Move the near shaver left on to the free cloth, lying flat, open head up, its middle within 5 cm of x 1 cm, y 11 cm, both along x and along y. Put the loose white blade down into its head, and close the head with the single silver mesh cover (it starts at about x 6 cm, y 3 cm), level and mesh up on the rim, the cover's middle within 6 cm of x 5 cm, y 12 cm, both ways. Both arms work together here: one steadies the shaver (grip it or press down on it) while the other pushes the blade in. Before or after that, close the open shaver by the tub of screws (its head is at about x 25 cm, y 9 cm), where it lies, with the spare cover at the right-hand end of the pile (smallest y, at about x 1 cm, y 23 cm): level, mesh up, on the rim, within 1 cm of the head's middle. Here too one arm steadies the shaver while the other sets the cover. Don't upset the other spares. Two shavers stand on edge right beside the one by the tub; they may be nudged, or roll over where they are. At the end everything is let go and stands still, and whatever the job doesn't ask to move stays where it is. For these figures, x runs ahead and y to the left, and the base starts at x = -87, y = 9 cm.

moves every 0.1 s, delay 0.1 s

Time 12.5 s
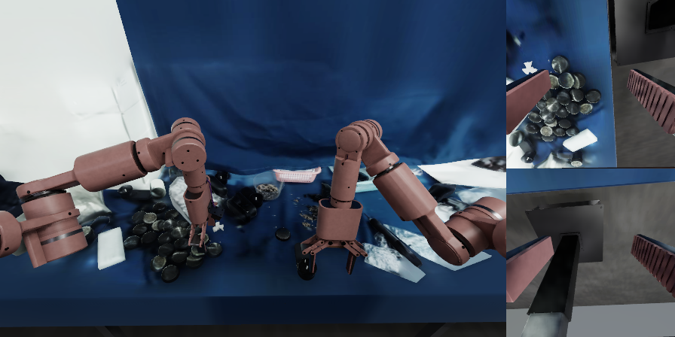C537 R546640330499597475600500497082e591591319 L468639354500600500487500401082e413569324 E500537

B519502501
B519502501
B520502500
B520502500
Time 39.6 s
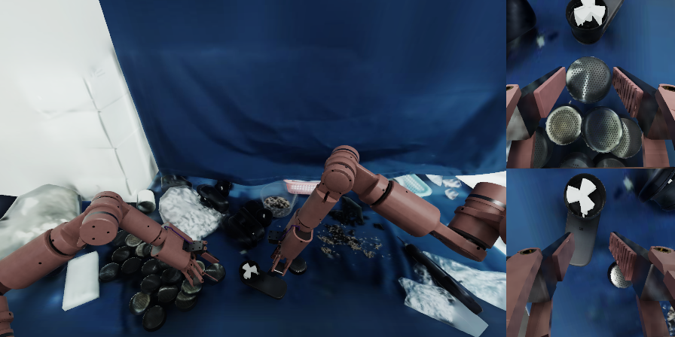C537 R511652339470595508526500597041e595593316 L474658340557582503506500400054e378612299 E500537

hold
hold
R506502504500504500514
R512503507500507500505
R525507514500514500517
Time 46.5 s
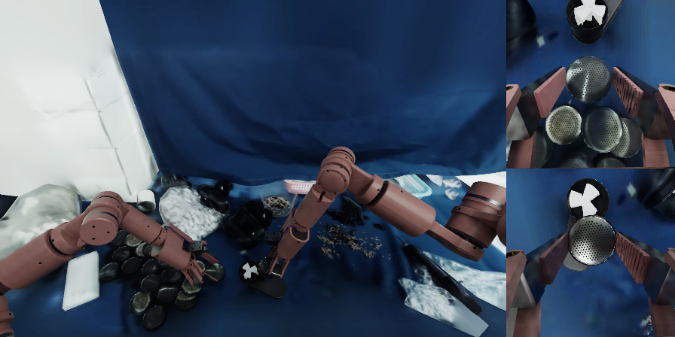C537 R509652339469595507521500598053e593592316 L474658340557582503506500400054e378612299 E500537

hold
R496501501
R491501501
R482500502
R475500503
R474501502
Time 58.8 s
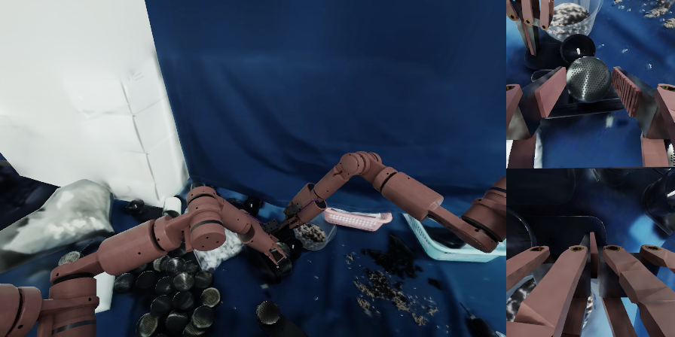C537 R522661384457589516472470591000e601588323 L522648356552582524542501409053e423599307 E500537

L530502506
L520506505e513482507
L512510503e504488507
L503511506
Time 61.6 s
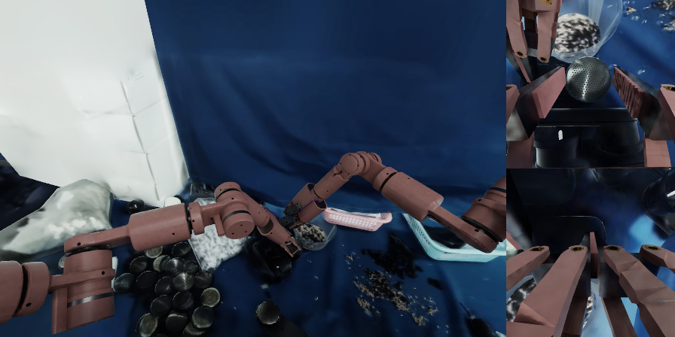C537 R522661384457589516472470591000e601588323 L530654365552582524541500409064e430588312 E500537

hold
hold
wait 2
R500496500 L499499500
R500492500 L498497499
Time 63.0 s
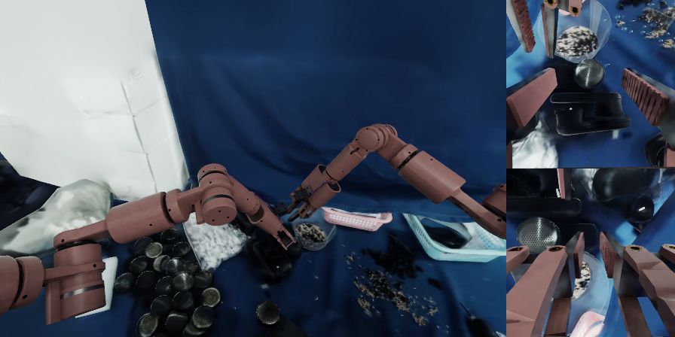C537 R527641380457589515470471591021e609582326 L523639362552582524541501409073e423588315 E500537

R514481495501500500516 L492485497500500500506
R509489497500500500508 L495491499
R504495498500500500505 L497496499
R501498500
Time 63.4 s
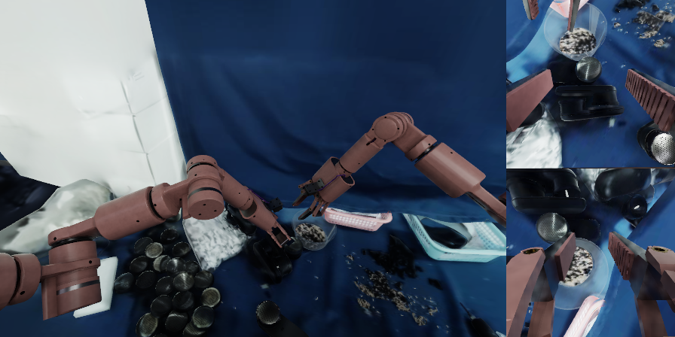C537 R532634378457589515470470591039e615579326 L520634360552582524541500409079e420588316 E500537

hold
hold
hold
hold
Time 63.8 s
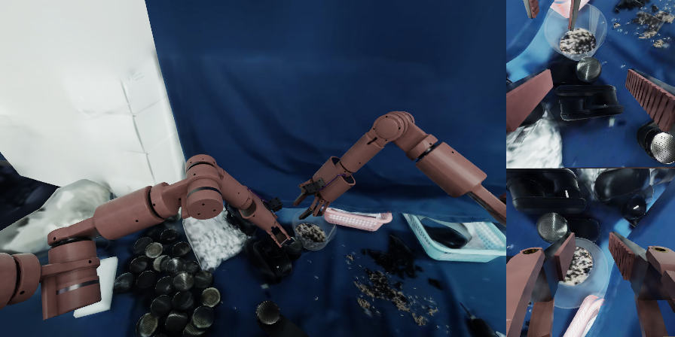C537 R532634378457589515470470591039e615579326 L520634360552582524541500409079e420588316 E500537

hold
hold
hold
hold
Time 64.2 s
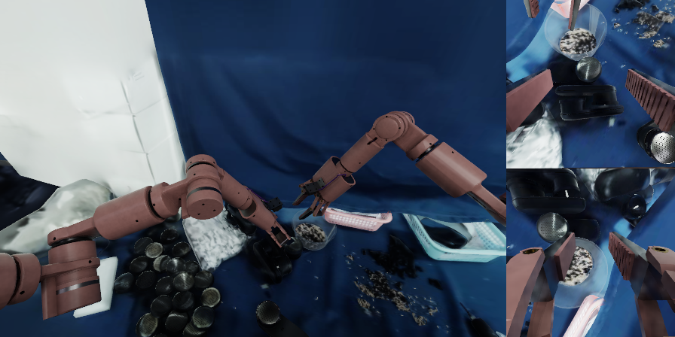C537 R532634378457589515470470591039e615579326 L520634360552582524541500409079e420588316 E500537

hold
hold
hold
hold
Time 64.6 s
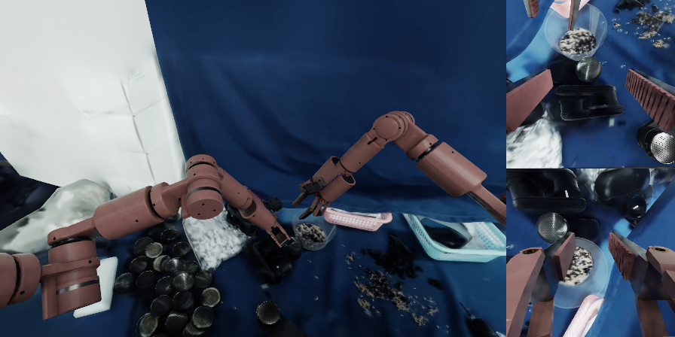C537 R532633378457589515470470591039e615579326 L520634360552582524541500409079e420588316 E500537

done
